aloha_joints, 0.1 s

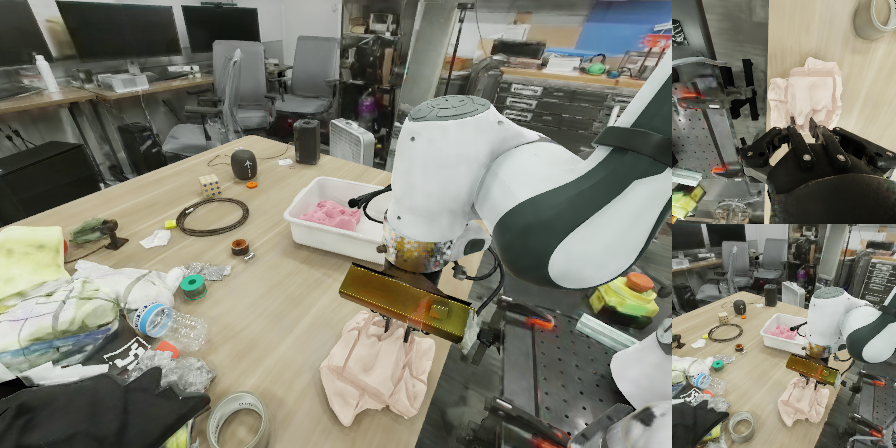R joints 1 6 14 -156 -11 160 115, 377 121 131, -1 -1 -100, 100 1 -1, 28. Camera 334 428 545, 37 -72 -58, -88 -47 2
[0.023, 0.101, 0.253, -2.725, -0.187, 2.794, 2.008, 0.32]

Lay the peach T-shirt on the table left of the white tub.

[0.018, 0.125, 0.249, -2.721, -0.186, 2.832, 2.005, 0.00]
